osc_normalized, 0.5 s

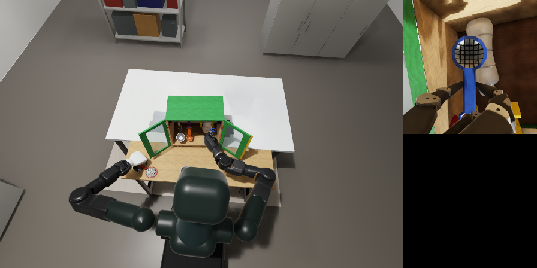R 537 -49 179, 96 -7 -29, 11 98 14, 17, tips 21 74 203, 16 113 201, 3 69 135, -20 76 137, -43 84 138. L 342 363 26, -8 -15 -99, 89 -46 0, 36, tips 6 84 185, 10 141 181, 20 97 133, 42 104 129, 65 111 125. Camera -82 -16 1277, 49 2 -87, 9 -100 2

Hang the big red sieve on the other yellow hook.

[0.096, 0.006, -0.045, -0.003, -0.003, 0.003, 1.00, 0.000, 0.000, 0.000, 0.000, 0.000, 0.000, 0.000, 0.000, 0.000, 0.000, 0.000, 0.000, 0.000, 0.000, 0.000, 0.001, -0.013, -0.074, -0.011, -0.005, -0.002, 1.00, 0.006, 0.049, -0.011, -0.001, -0.062, -0.012, 0.000, 0.000, 0.000, 0.000, 0.000, 0.000, 0.000, 0.000, 0.000]
